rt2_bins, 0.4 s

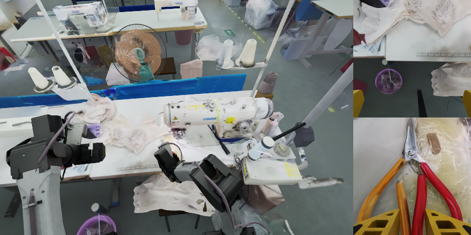R 382 5 17, 69 10 -72, 24 -97 9, 22. L 271 282 324, 50 3 -87, 2 -100 -2, 94. Camera -52 -22 871, 64 -4 -77, -8 -100 -2

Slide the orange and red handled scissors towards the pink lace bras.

0 129 127 128 128 127 127 240 128 128 128 128 128 128 0
